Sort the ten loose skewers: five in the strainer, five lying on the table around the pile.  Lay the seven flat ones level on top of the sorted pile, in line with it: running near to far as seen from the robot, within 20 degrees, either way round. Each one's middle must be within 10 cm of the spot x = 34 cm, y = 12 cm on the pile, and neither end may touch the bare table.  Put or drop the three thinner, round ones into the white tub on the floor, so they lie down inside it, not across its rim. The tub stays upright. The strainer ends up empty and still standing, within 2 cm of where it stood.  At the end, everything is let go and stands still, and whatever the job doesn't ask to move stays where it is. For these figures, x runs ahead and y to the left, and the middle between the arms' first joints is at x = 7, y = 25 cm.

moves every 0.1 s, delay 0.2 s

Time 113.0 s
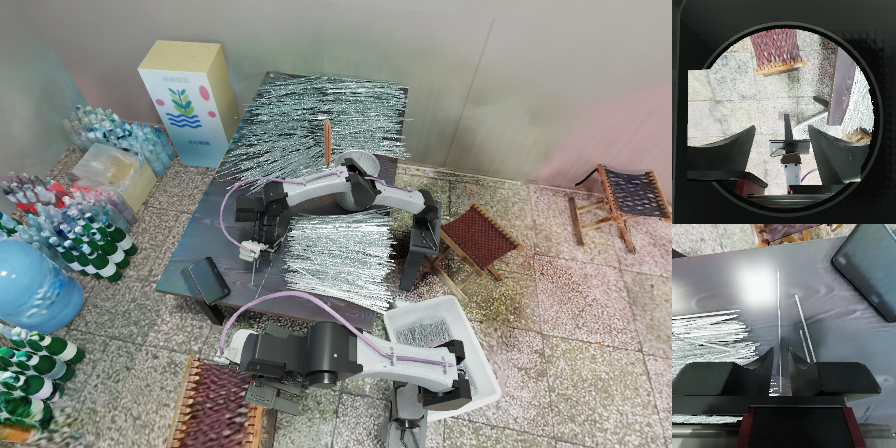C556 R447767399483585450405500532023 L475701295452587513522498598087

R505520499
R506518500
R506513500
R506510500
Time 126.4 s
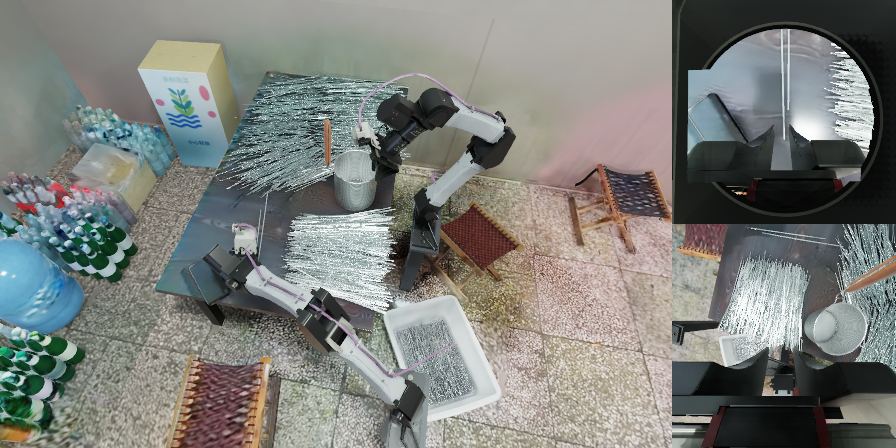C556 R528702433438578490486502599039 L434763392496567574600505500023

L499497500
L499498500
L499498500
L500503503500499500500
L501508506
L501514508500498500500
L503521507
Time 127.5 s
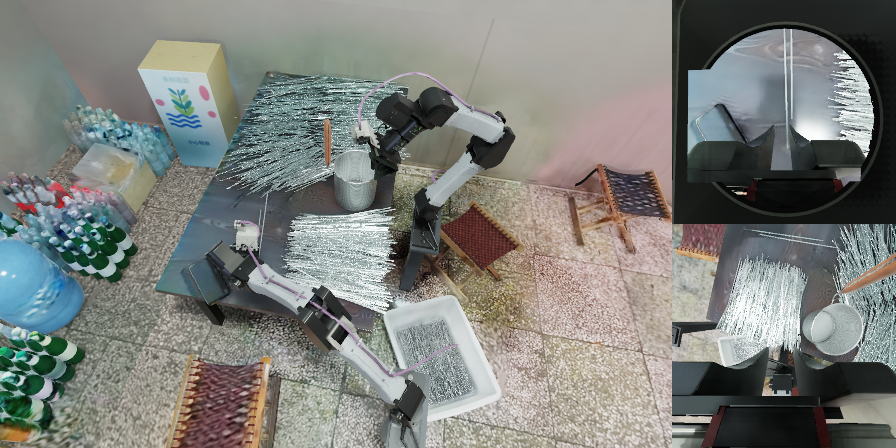C556 R528702434438578491487501599039 L433764396494564577600510500023

L504532493496497496500
L505531493496497496500
L505527493496497496500
L505523493496498496500
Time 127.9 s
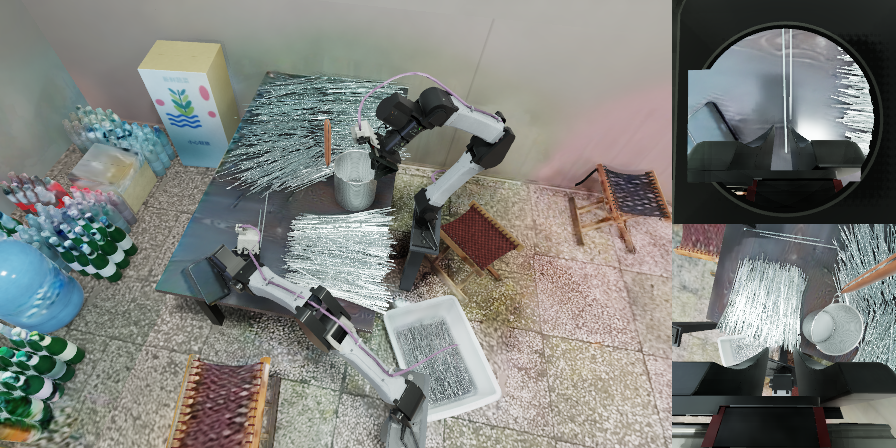C556 R528702434438578491487501599039 L433768396494564576600509500023

L504521493496498496500
L504520494496498496500
L504520494496498496500
L504519494496498496500
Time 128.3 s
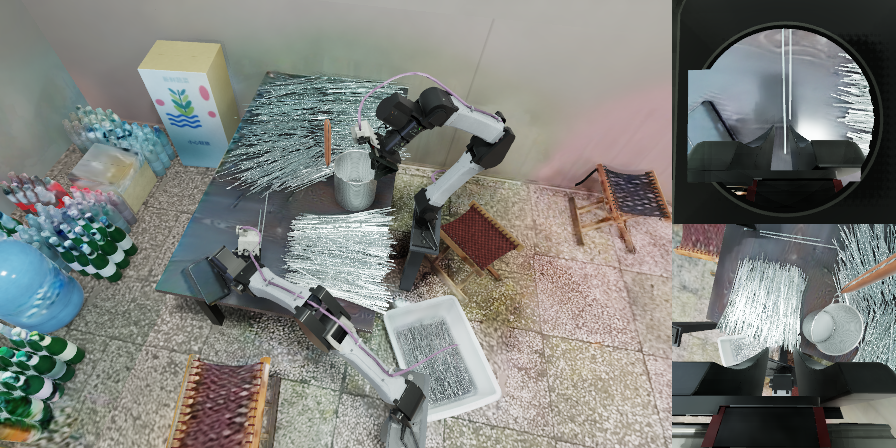C556 R528702434438578491487501599039 L434770396494564576600509501023

L504516494497498497500
L503512495498498497500
L502506497
L501505497
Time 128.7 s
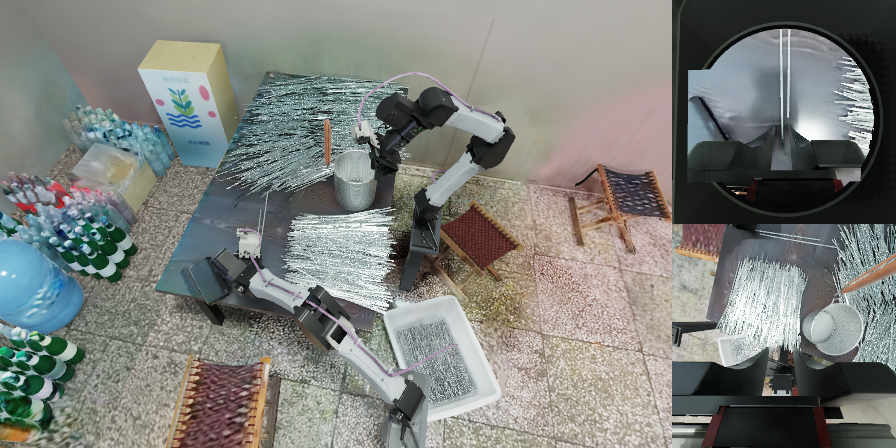C556 R528702434438578491487501599039 L434773395494566575600507501023

L501505497
L501505497
L501505497
L501505497
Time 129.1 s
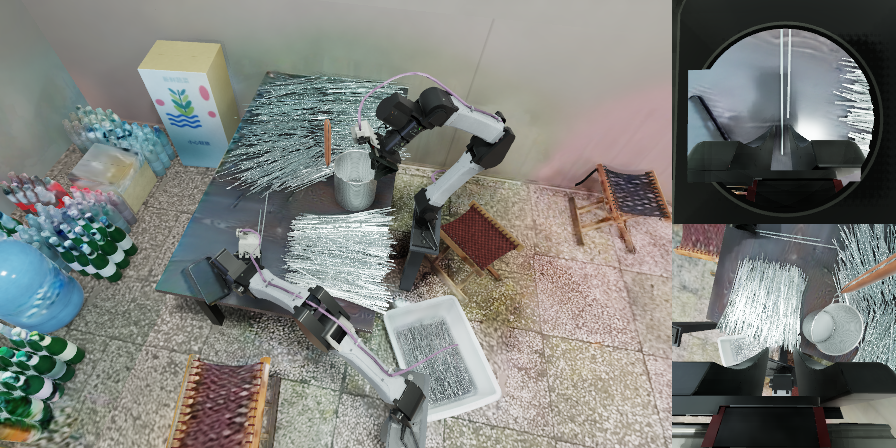C556 R528702434438578491487501599039 L434773395494566575600506502023

L501505497
L501505497
L501505497
L501505497
L501505497
L501505497498500500477
L501505497498500500477
L500505497498500500491
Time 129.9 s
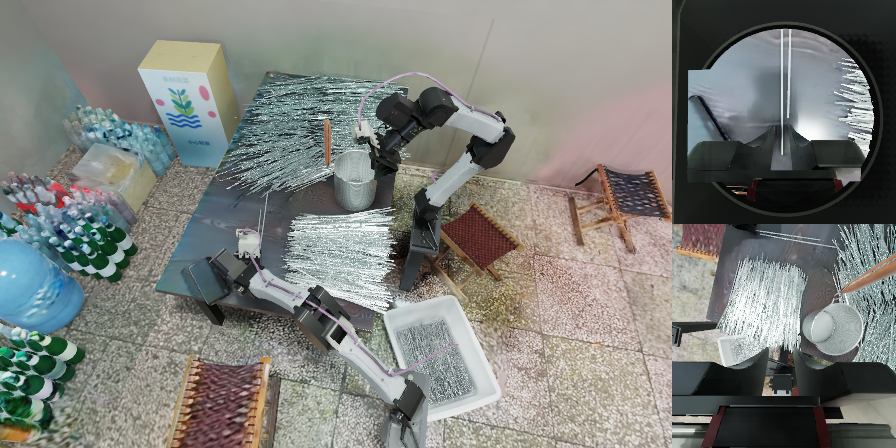C556 R528702434438578491487501599039 L435773395495566575600506502016

L499505497
L499496497
L499487497
L500474499
L500463501
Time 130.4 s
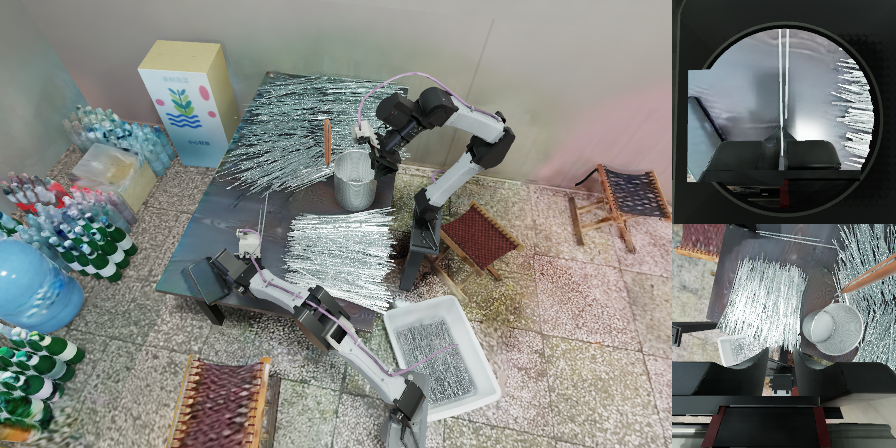C556 R528702434438578491487501599039 L435774395496566575600504502002

L504455504502500504498
L507447507504500506498
L506449509505500507498
L502450510506501507498
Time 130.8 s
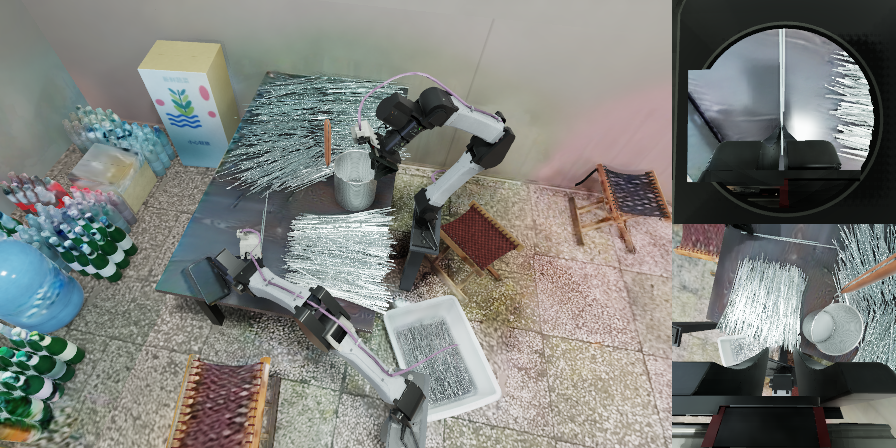C556 R528702434438578491487501599039 L438774392498571571600500503002

L498452511507501506498
L496453510508501506498
L496453510508501506498
L496453510508501506498
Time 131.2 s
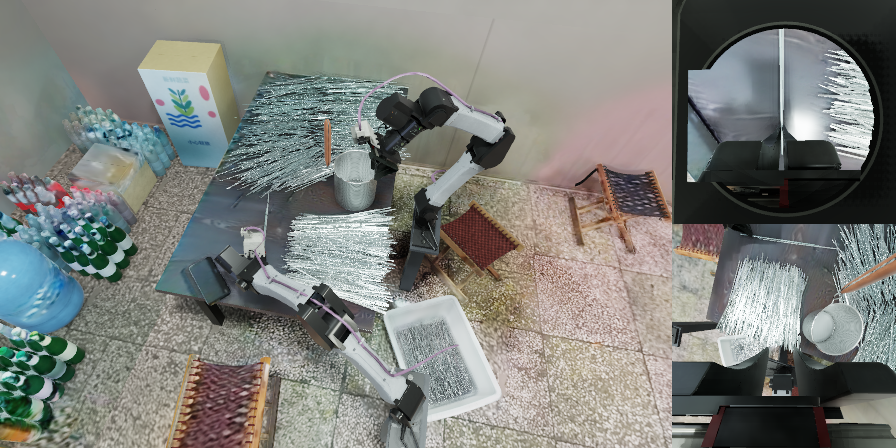C556 R528702434438578491487501599039 L440773392498572569600500503002

L496456510508501506498
L497464509507501505498
L499477507505501503498
L500491506503501501498
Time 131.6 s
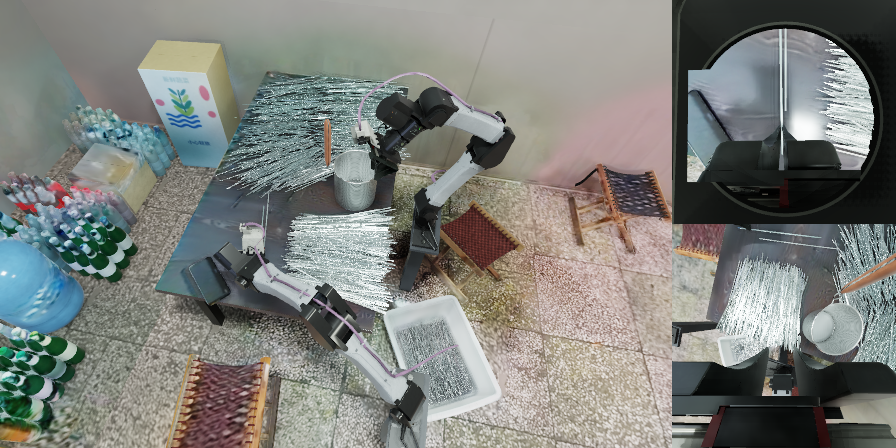C556 R528702434438578491487501599039 L439765393495570571600504503002

L500499504
L499501503
L498502502
L498503501
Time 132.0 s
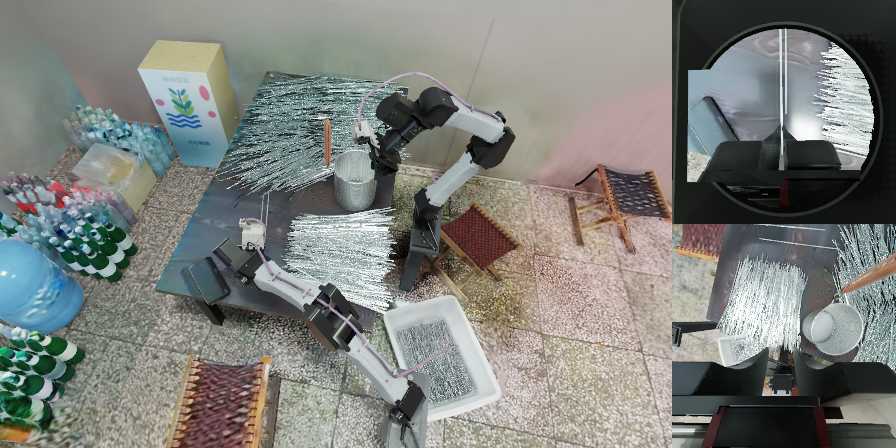C556 R528702434438578491487501599039 L440761394494568573600505503002

L499504500
L500506499
L500507499
L500507499
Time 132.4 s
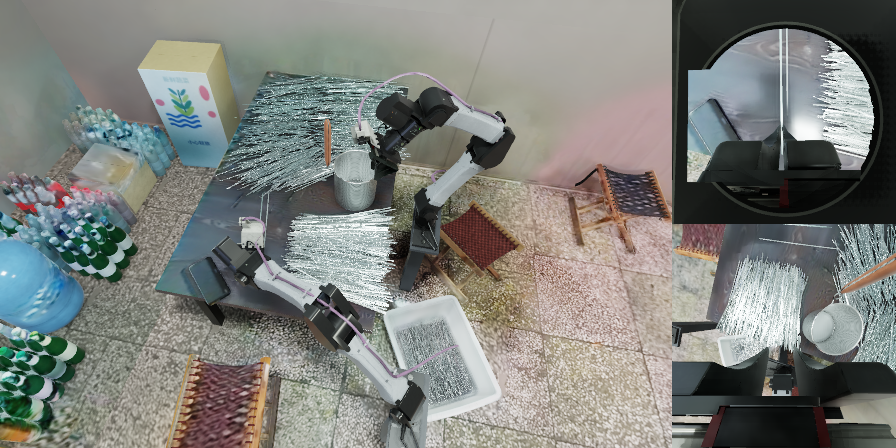C556 R528702434438578491487501599039 L439759395494567574600506503002

L501507499
L500506499
L514498501496494497498
L528489504492487495498
L552485504488476493498
L568475502487466494498
L574468498489458498498
L572469492491453501498
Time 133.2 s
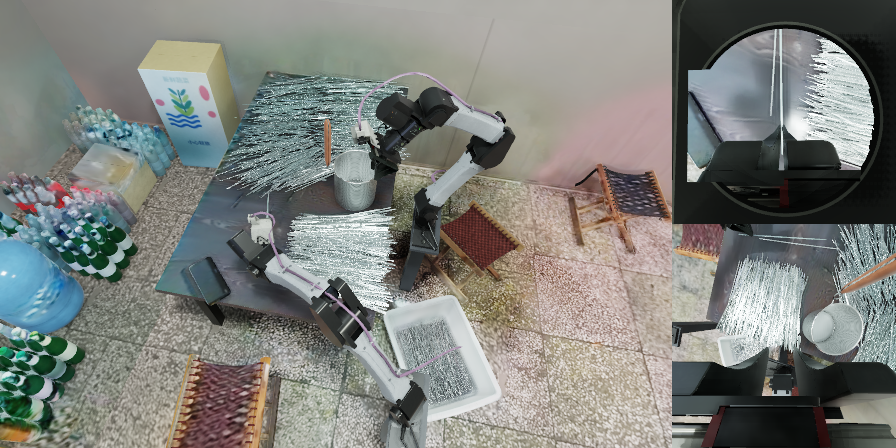C556 R528702434438578491487501599039 L451761398491574567599500513002

L568480483493450503498
L565491478495449505498
L563499473497449507498
L562502472500451509498
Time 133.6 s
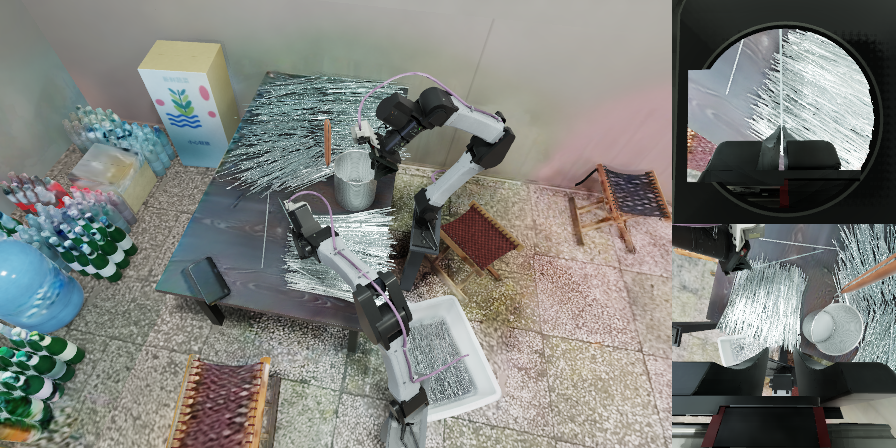C556 R528702434438578491487501599039 L481753401471580553589501546002

L561504470504454511498
L560506469507456512498
L553511470511461511498
L546515473514464511498
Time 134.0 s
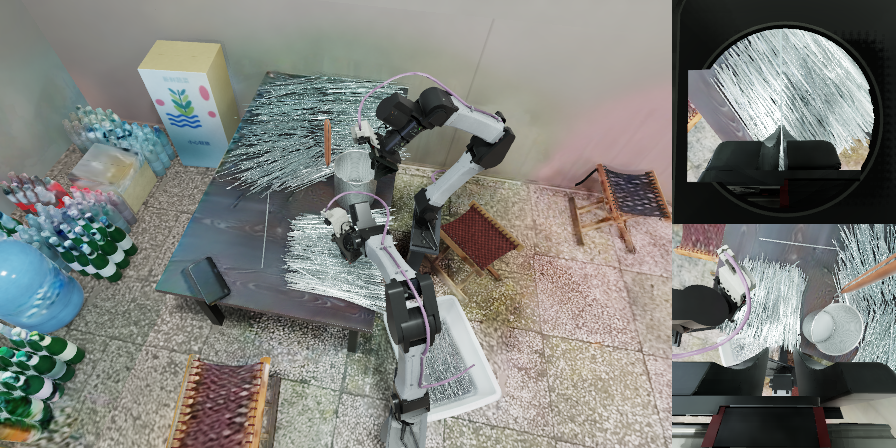C556 R528702434438578491487501599039 L509757396452580535566507575002

L525517477512472510498
L508518483510478509498
L493513487506485508498
L487509487502490508498
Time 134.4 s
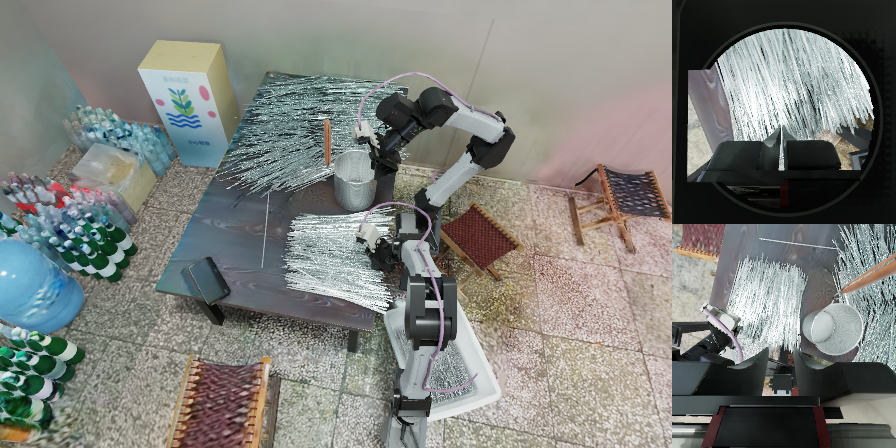C556 R528702434438578491487501599039 L529763391440575528544502590002

L488507487499494507498
L489507487497496507498
L490506487496497506498
L490506488496497506498
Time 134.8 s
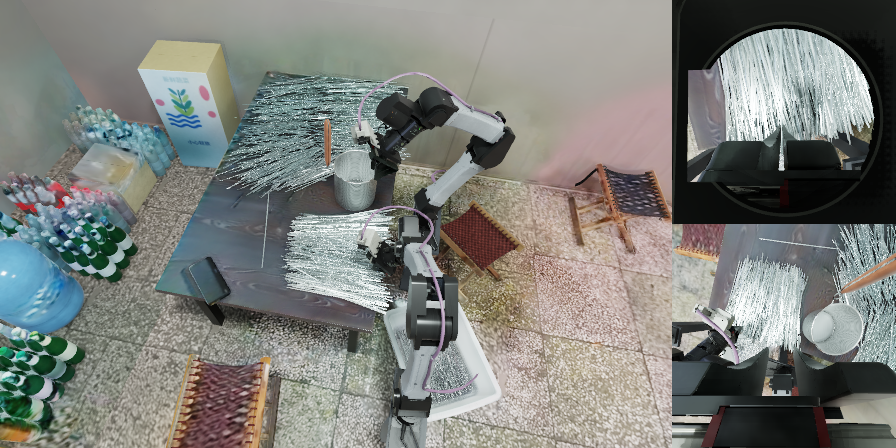C556 R528702434438578491487501599039 L529764391437573527535496593002

L491505490497498506498
L494504492497499504498
L496503495498499503498
L498501499
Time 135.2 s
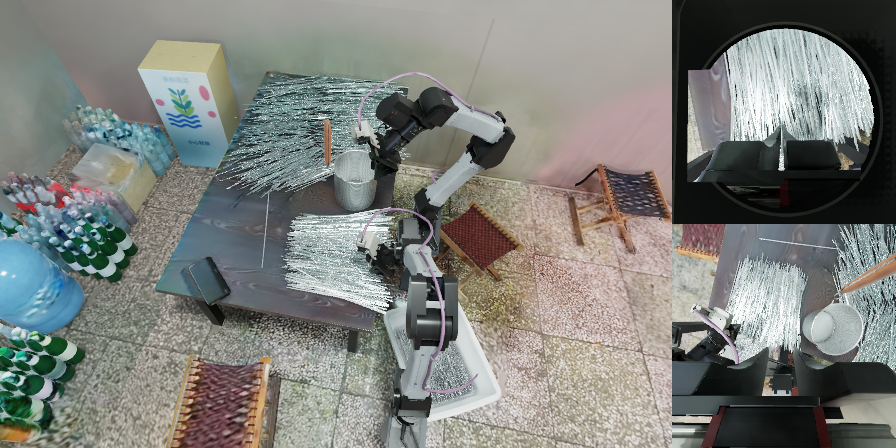C556 R528702434438578491487501599039 L527765388433571524534499594002

hold
hold
hold
hold
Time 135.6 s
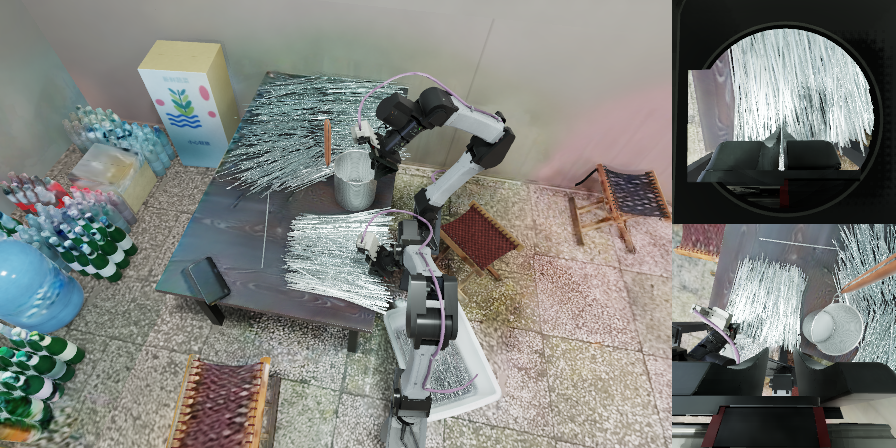C556 R528702434438578491487501599039 L526766387432569523533501594002

L501500500500500499514
L501500500500500499513
L501499500500500499510
hold
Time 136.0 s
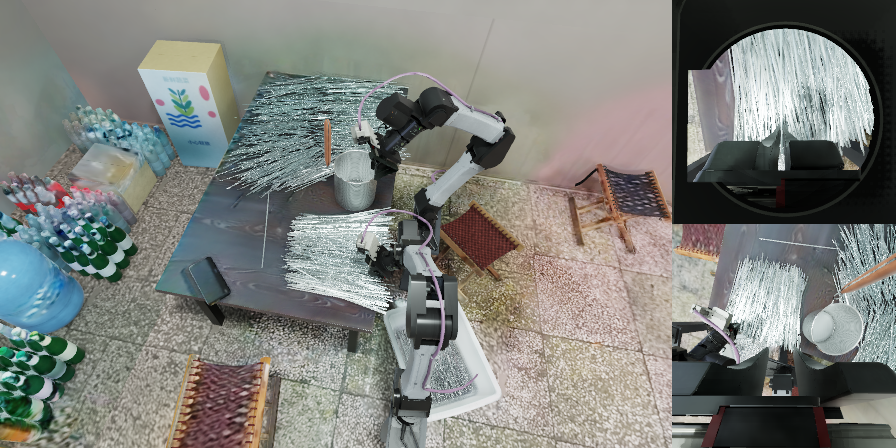C556 R528702434438578491487501599039 L526766387432569523533501594009

L492489506499502497500
L483479512499504494500
L463478528500510489500
L444481541502515486500
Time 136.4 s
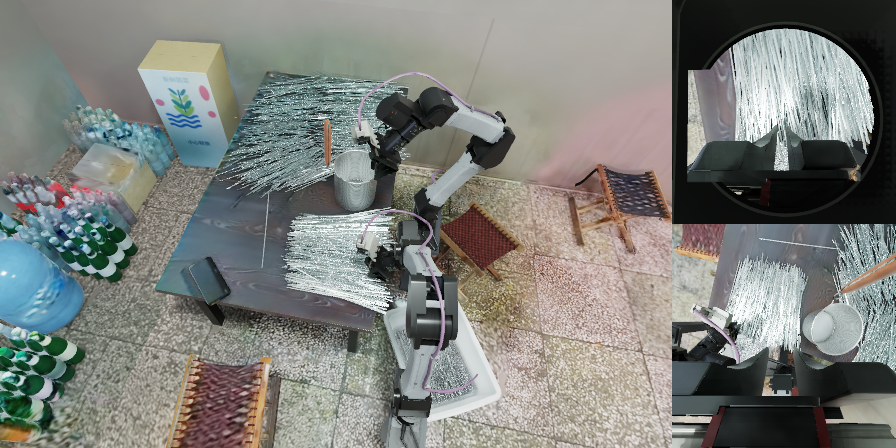C556 R528702434438578491487501599039 L526766387433570522533502594014

L434487545503522487505
L436495543502529488505
L440496542504535492505
L441492545507539494500
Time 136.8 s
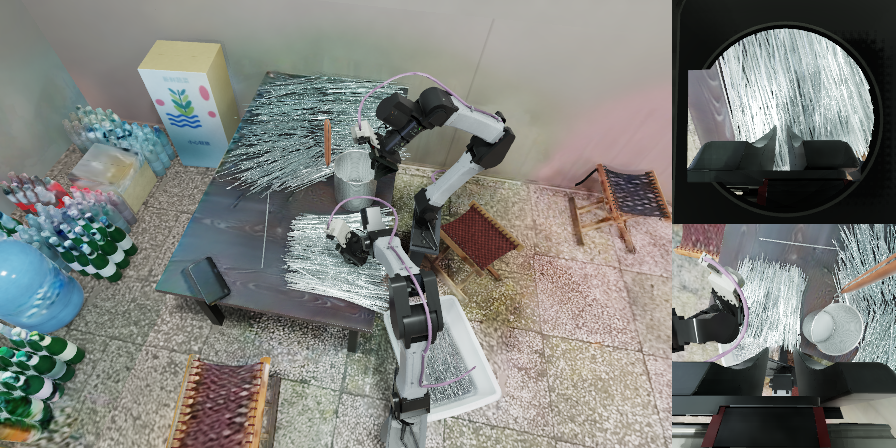C556 R528702434438578491487501599039 L505761398443576530540494592017

L440489545511541498500
L438487545514543501500
L437488542516544505500
L436488541519545509500
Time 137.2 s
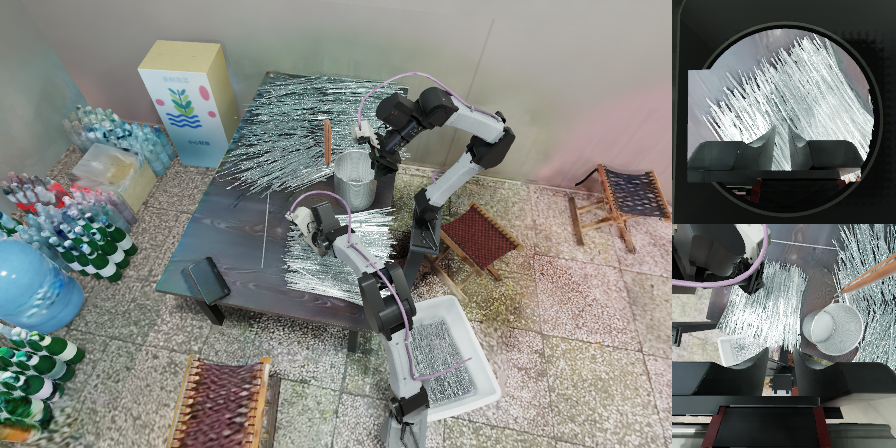C556 R528702434438578491487501599039 L482762410459577549563485576020

L435485537523545514500
L435482533527545517500
L441482523528544521500
L447483515529542524500
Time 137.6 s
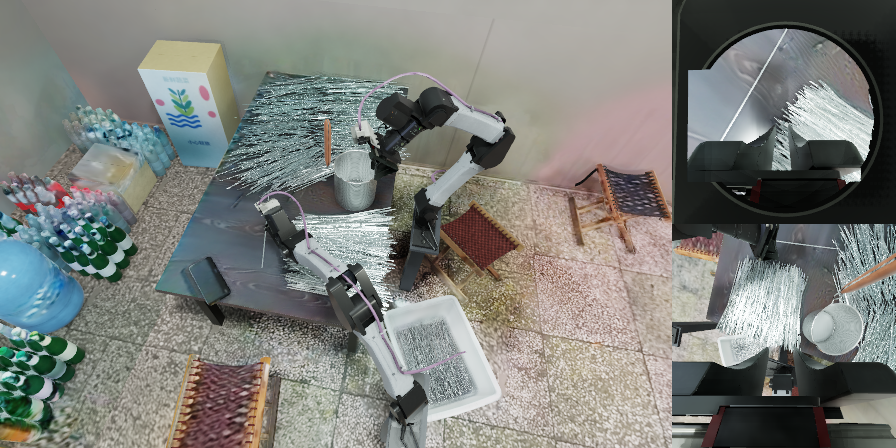C556 R528702434438578491487501599039 L456763421475563574587481546020

L468493508523534520500
L486501505517527516500
L500497504511518510500
L506488507508513508500
